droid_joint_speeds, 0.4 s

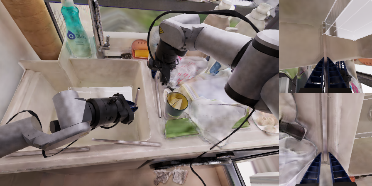R joints -81 -33 73 -41 97 -70 -59, 541 -181 -4, 10 0 -100, 9 100 1, 21. L joints -37 40 -59 -106 -144 -32 85, 379 -63 -7, 40 -69 -60, 89 46 5, 9. Camera 115 7 507, 53 -15 -83, -10 -99 12

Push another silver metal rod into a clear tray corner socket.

[-0.02, 0.01, -0.01, 0.04, -0.01, -0.02, -0.03, 0.79, 0.00, 0.00, 0.00, 0.00, 0.00, 0.00, 0.00, 1.00]
